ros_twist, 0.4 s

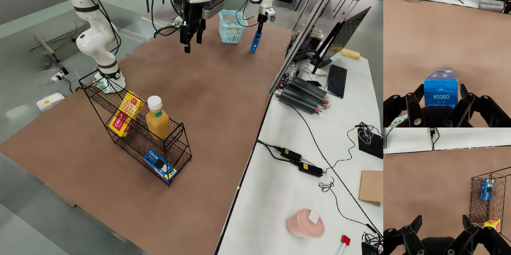R 571 -522 475, 10 -2 -100, -7 -100 1, 89. L 704 498 150, 11 2 -99, 18 -98 0, 82. Camera 860 -1146 865, -22 54 -81, 88 47 7

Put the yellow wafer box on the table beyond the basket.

right_twist: {linear: {x: 0.000, y: 0.000, z: 0.000}, angular: {x: 0.00, y: 0.00, z: 0.00}}
right_gripper: {position: 0.089}
left_twist: {linear: {x: -0.047, y: 0.013, z: 0.194}, angular: {x: -0.02, y: -0.03, z: 0.27}}
left_gripper: {position: 0.070}
